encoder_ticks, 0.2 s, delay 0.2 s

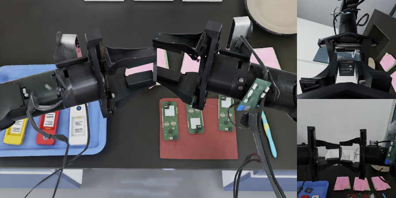R joints 22 70 -68 80 48 26, 248 -19 418, 35 93 -10, 30 -1 95, 56. L joints -26 69 -70 -77 46 -30, 227 5 429, 32 -94 -10, -29 1 -96, 33. Camera 5 -2 854, 38 1 -93, 0 -100 -1
2300,2845,1277,2962,2595,2344,56,1747,2834,1255,1173,2569,1705,33

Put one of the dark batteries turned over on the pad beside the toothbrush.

2302,2842,1271,2954,2586,2352,56,1747,2834,1255,1173,2569,1705,0
